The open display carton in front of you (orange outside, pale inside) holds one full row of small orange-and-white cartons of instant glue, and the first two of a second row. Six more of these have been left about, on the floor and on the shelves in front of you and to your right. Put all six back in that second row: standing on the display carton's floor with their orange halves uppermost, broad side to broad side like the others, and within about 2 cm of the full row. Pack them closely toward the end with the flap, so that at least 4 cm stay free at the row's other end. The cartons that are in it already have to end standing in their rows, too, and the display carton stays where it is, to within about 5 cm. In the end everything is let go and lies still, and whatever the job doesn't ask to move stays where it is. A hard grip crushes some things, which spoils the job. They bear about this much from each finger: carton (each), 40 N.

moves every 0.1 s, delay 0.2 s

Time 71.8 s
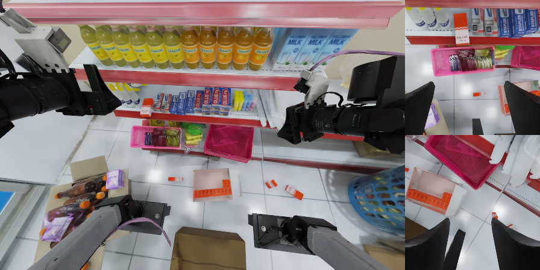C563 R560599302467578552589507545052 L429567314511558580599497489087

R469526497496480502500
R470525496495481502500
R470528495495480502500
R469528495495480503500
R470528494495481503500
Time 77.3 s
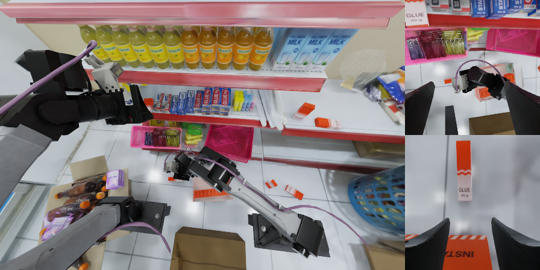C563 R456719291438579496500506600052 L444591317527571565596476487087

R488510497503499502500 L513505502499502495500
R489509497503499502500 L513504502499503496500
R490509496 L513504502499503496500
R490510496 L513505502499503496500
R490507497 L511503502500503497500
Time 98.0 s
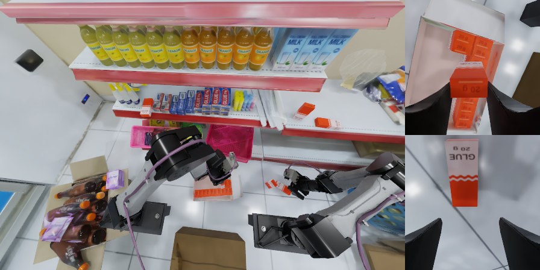C563 R630726269476596515559503580071 L519688280561579497526476407040

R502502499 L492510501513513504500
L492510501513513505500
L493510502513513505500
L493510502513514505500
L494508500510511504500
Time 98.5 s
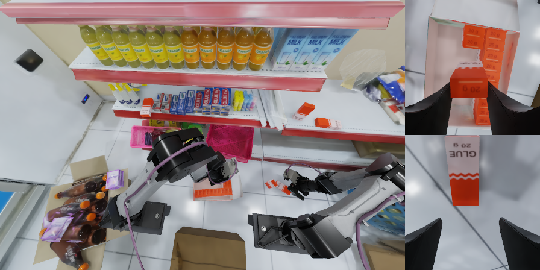C563 R631727269477596514559503580071 L517690281558582500514491401040

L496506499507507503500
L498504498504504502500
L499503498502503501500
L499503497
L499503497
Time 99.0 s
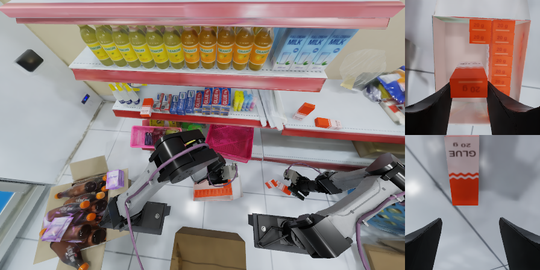C563 R631727269477596514559503580071 L516691282556583502506498400040

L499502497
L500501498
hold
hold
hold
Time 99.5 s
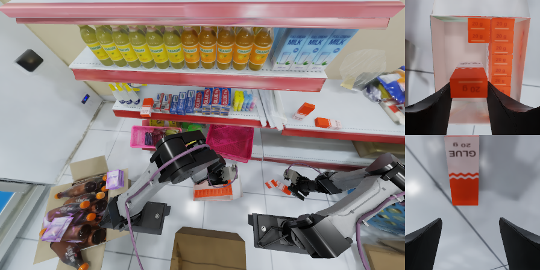C563 R631727269477596514559503580071 L515692281555583502504499400040

hold
L508504500500502499500
L516507500501504498500
L517518501501504498500
L516525503501503497500
L511532504
L508535502
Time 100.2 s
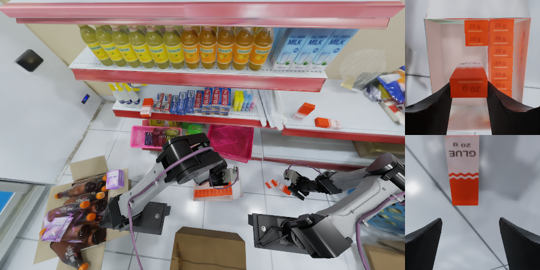C563 R631727269477596514559503580071 L517697280555583501501500400040

R489502505503500503500 L511535501
R478503511506500507500 L514534501
R467511514508500512500 L515529501
R461517515508500514500 L513523502
R467517515508500512500 L512514503
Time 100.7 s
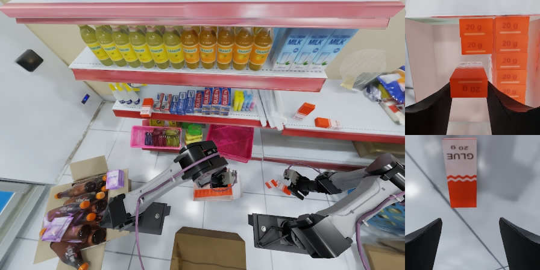C563 R630728270476596517560501580071 L518713280555584500500500400040

R478516512506500508500 L514506503
R488515510504501504500 L515502503
R492515508503500503500 L515500503
R492513506502500503500 L513500502
R494511506502500502500 L510501502
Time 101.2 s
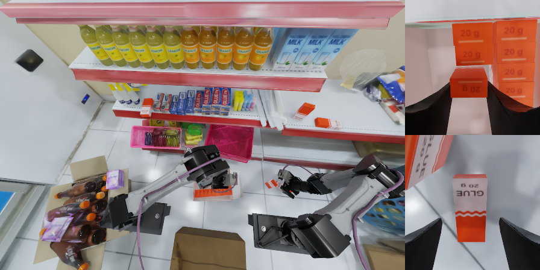C563 R622736272467592522559502580071 L520719279556583499498501400040

R495509506 L509501501
R494508506 L508501502
R494508505 L509501502
R494507505 L509501502
R494506505 L508500502
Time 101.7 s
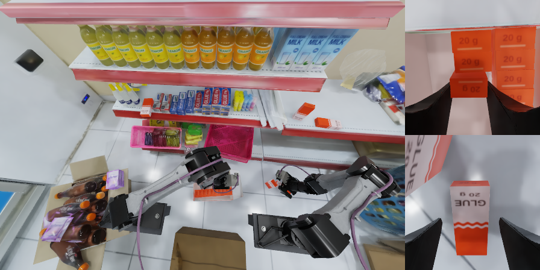C563 R621741273466591522559502580071 L522720279556583500498501400040

R494503505502500502494 L507500502
R494501505502500502494 L506500502
R495499505502500502488 L506500502
R496499505502500502488 L506499502
R495499505501500502488 L505499502
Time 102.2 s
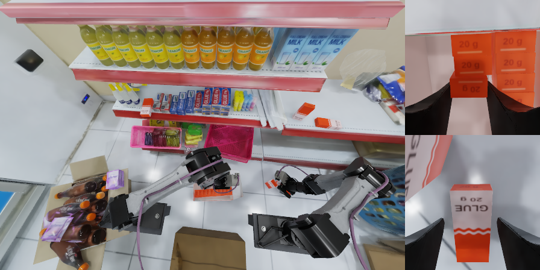C563 R620743273466591522560502580062 L523720279556583500498501400040

R496499505502500502488 L503499501
R496500504501500501488 L502499501
R497500503501500501488
R497500501500500501488
R498500500500500501488
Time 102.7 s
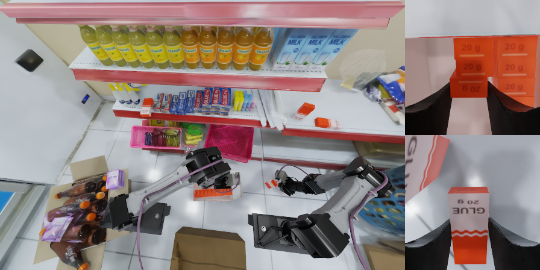C563 R620743274465591524559502580041 L524720279557582500500500400040

R499500500500500500494
R500500500500500500494
R500500500500500500494
R500500500500500500504
hold
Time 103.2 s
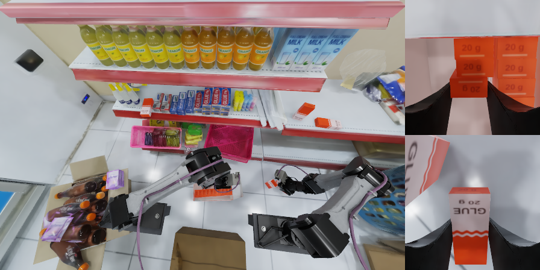C563 R620743274465591524560502580041 L524720279557582500500500400040

hold
R501491499 L501500500500500500514
R502483499 L500500501500500500511
R507470499 L500500501500500500506
R518458502500501499500 L499500501
R528449508500507500500 L499493501
R532446510500512502500 L500486501
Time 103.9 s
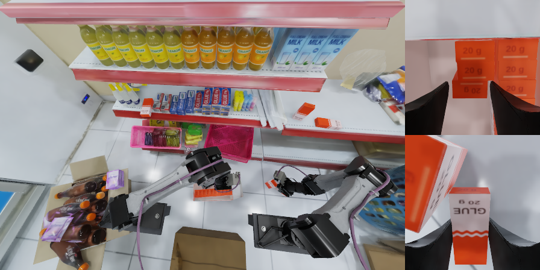C563 R616738272461590521559507580041 L524720279557582500500500400051

R525449507498518505500 L500474502
R517453503496522508500 L503461503
R512456503495524509500 L517448508503499495500
R510457504495525510500 L526442510505498492500
R510456505494525510500 L533440510507497490521
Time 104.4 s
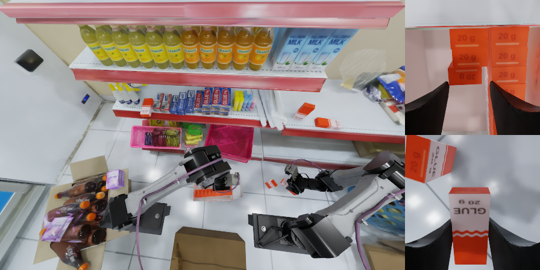C563 R621722274457587524572517568041 L523714278555584499500499400051

R510456506494525509500 L535439507507495490521
R510459506494523507500 L534445507507494490512
R509462506494522506500 L532450508507494490500
R507465504494520506500 L529455508506494491500
R505466504494519506500 L528457508506494491500
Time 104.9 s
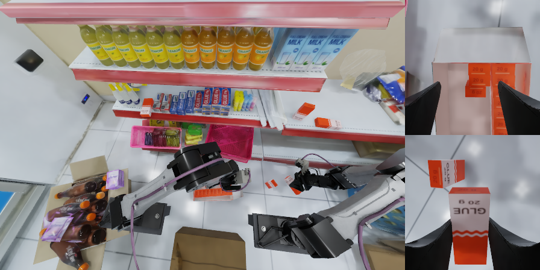C563 R621709276453583528584532544041 L537693281565576508503507400071

R504465505493519505500 L530454508506494490500
R504465507493518504500 L533452509506494489500
R503460509492520505500 L540443511507493487500
R501457511491522505500 L547436512508492484500
R498453512489523505500 L551428512509492483500
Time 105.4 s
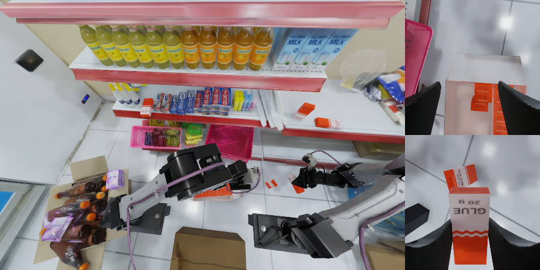C563 R620700277452582530588543521041 L546681282571569515509513401071

R496451513488524505500 L550425511510492482500
R495451512488524506500 L547423510510491482500
R495451511488525506500 L544424510509491483500
R494452510488525506500 L543423510509491482500
R492451510487525505500 L543421510509491482500
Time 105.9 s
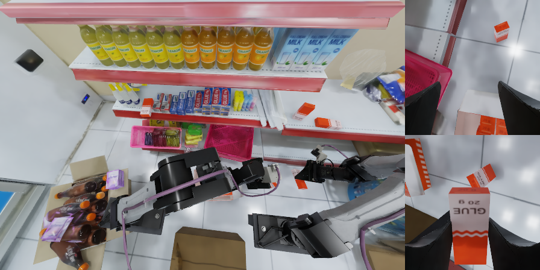C563 R618687280453583530586551492041 L562662283580554525517520403071

R491452511487524505500 L539423509508491482500
R489453511486524505500 L536424508508491483500
R488455510485524504500 L530429508507492484500
R487455510484524504500 L527433507506492485500
R486456510483523503500 L517448506504494489500
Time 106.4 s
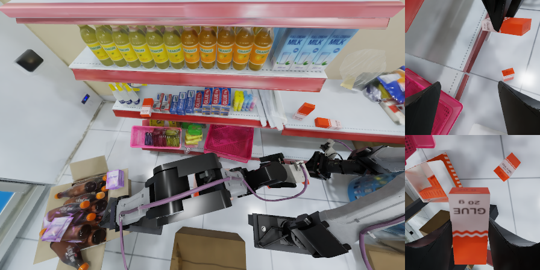C563 R613671284454584530574554460041 L578641284586536535527525407071

R485458510482523502500 L509460505503495492500
R484460510482522500500 L504470505502496494500
R485463510482521499500 L504472504502497495500
R491472506486516498500 L504472503501498495500
R493477505488515497500 L505472503501498494500
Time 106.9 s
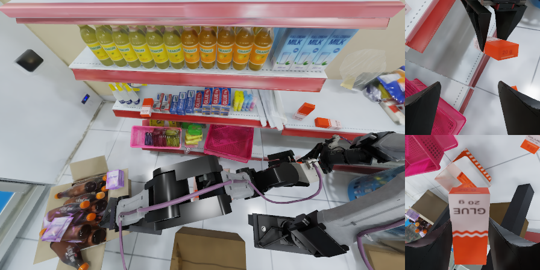C563 R606656290455586523556547432041 L582633285587529540533527410071

R496478505490513496500 L505473502501499494500
R496477505491511496500 L504480501501499495500
R498478505493509495500 L502490500
R501482505494507495500
R502483505495506494500 L500502500
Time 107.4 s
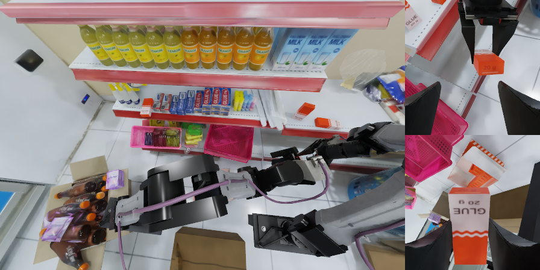C563 R599649292456588515542536416041 L583626286587524542536526411071

R503483506497505494500 L500502500
R504481507498505493500 L500502500
R505481507498505493500 L499502500
R506482506498504493500 L499503500
R507485505499503494500 L499503500
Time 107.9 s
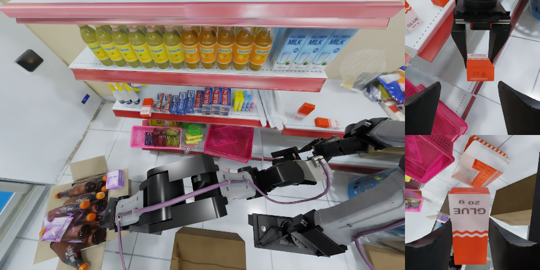C563 R597647293456589512537530412041 L583626286587524542536526411071

R509487504501501494500 L499504500
R509487503502500494500 L499504500
R509487503502500494500 L499504500
R509488503502500494500 L499504500
R509490503502500494500 L499504500
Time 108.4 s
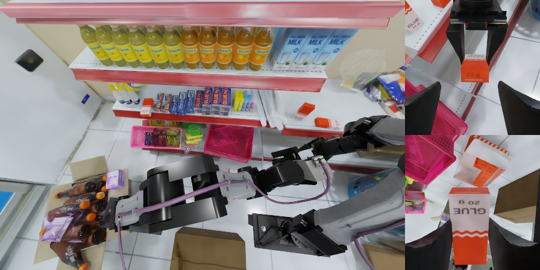C563 R596646293457590510534527410041 L583625286588523542536526411071

R506494501501500496500 L499503500
R502498499 L499503500
L499503500
L499503500
L499503500
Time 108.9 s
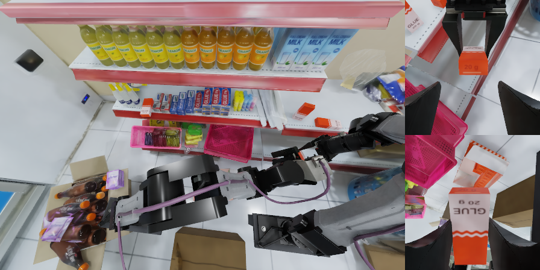C563 R598643294462592512536526410041 L583625286588523542536526411071

L499503500
L499503500
L499503500
L499503500
L499503500
L499503500
L499503500
L499503500
L499503500
L499502500
L499503500
L499502500
L499503500
L499503500
L508507503500501499500
L514510505500501498500
L517511507500501497500
L518510508
L518504508501501497500
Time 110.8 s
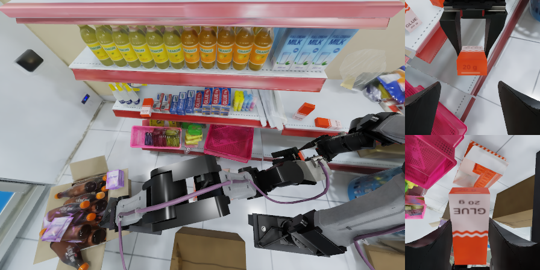C563 R598643294463592512536526410041 L585629286588523542536526410071

L517500508501501496500
L515499508501501497500
L513501509
L512501510
L512503511
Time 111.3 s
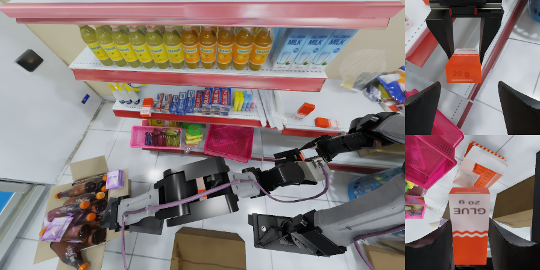C563 R598643294463592512536526410041 L589631287588522541536525410071

L510504511500500498500
L508503510500500499494
L506501508500500499494
L506498507500500498488
L506498507501500498488
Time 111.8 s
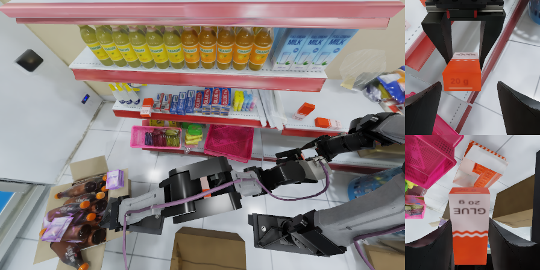C563 R598643294462592512536526410041 L591633288589521541536525410066

L505498507500500499488
L503499506500500499488
L502499504500500499488
L501501501500501500488
L501501499500501500488
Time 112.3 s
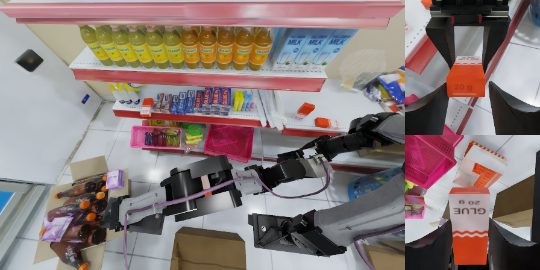C563 R598643294462592512536526410041 L592632290589520542537525410043

L501501498500501500488
L501501498500501500494
L501501499500501500494
L501501499500501500494
L501501498500501500504
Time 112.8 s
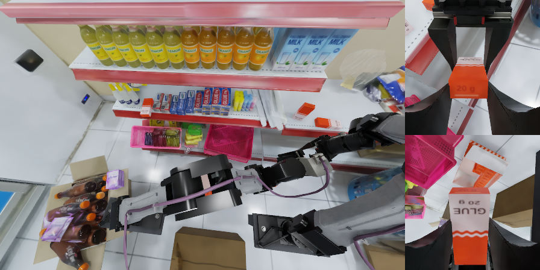C563 R598643294463592512536526410041 L592632290589520542537525410040

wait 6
R500500501500500501525
R500500501500500501525
R500500501500499500517
R502501500 L499494503
R502502500 L499493504501497499500
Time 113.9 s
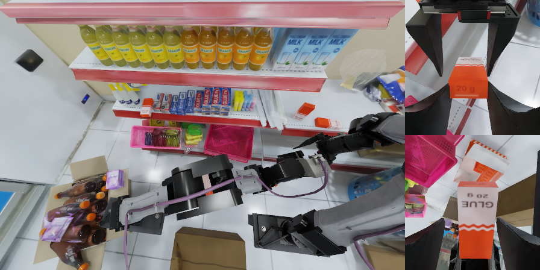C563 R598643294461591512535527410065 L593634289590521539534524409040

R502501500 L499493504501497499500
R502501500 L499493504
R502501500 L499493504
R508495501 L499493503
R514489501 L500494502
R524481504 L500494501
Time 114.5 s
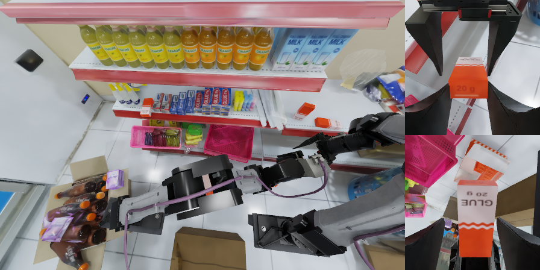C563 R597642294461591511535526410065 L593634289589521540535524410040

R530477505 L500494501
R537479508500504494500 L495507501498502502500
R540484512498506490500 L490519502495505505500
R530493509496506492500 L490522501495505505500
R528499510494509491506 L481533501493506509500
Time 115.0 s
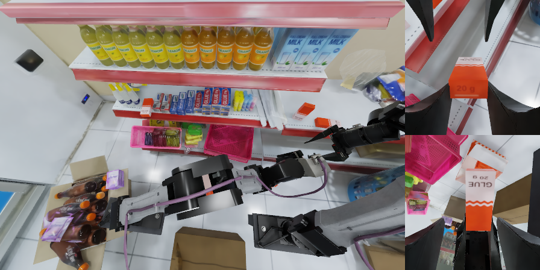C563 R607630298466593514537526411065 L592634290589521540535524410040

R527502510493511490506 L475543497491507512500
R527502512493512489500 L473547494490508513500
R525502513493513488500 L469540492490509512500
R524503515492513488500 L465536491490510512500
R522505516492513488500 L461535489490510513500
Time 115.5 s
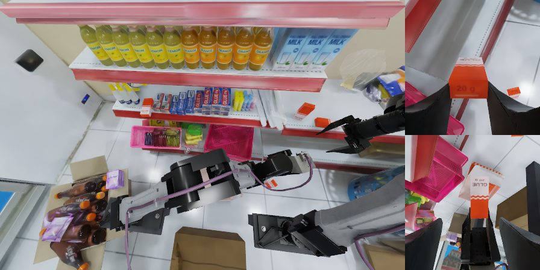C563 R616627303479597514532520407070 L586645292588533535529522407040

R516507512493510491500 L472518491493508509500
R516508511494510491500 L473510491494508507500
R518508514494511490500 L469508490494509507500
R520508517493511489500 L461514490494509509500
R516508513494510491500 L468513492495508508500
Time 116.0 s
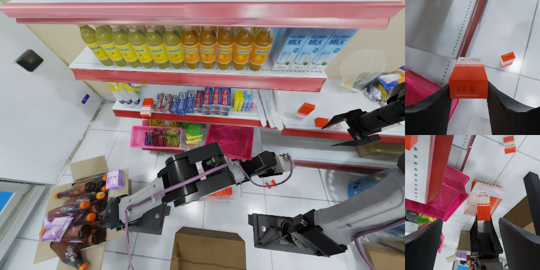C563 R623625309495599510522511403070 L572658290584550523518515403040

R516509512494510490500 L468516492496507508500
R517509512494511489500 L466518490496507509500
R519508515494512487500 L460521490496507510500
R515509511495510490500 L468516493496506508500
R515509510495510490500 L468517493496505508500
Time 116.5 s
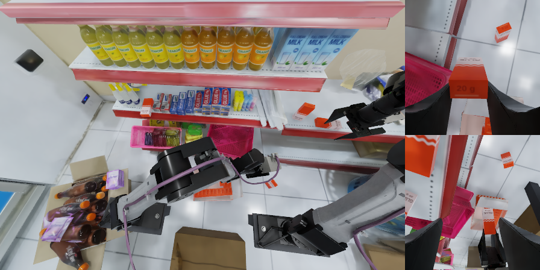C563 R628625314507600507515505401070 L560665289579559517512512401040

R517508511495511488500 L466518491496505508500
R519508514495512487500 L459523489496505510500
R515509510495510489500 L467519490496505508500
R516509509496510489500 L467518491496504508500
R518509510496511488500 L464520489496504509500
